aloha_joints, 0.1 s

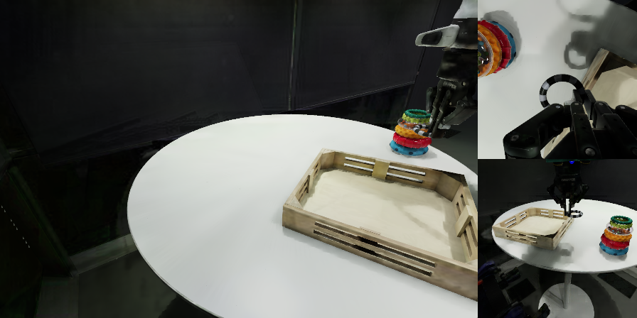R joints -4 -8 -1 -141 -2 135 -52, 470 -41 132, 3 -1 -100, -77 64 -3, 11. Camera 281 573 350, 76 -43 -48, -51 -86 -5
[-0.063, -0.137, -0.024, -2.463, -0.037, 2.358, -0.911, 0.12]

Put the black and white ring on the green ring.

[-0.083, -0.076, -0.055, -2.340, -0.025, 2.271, -0.990, 0.00]
